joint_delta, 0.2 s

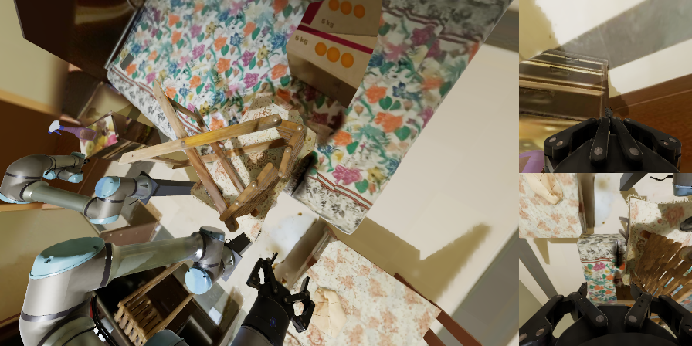R joints 23 -114 104 -92 -64 -62, 372 -584 1004, 47 2 -88, 2 100 3, 87. L joints 195 -25 75 -168 -111 35, -251 1149 468, 22 50 -83, -91 41 0, 0. Camera 555 -513 1458, -6 28 -96, 54 -80 -27

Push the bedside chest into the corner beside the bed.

R500500500500500500501 L500500500500500500499
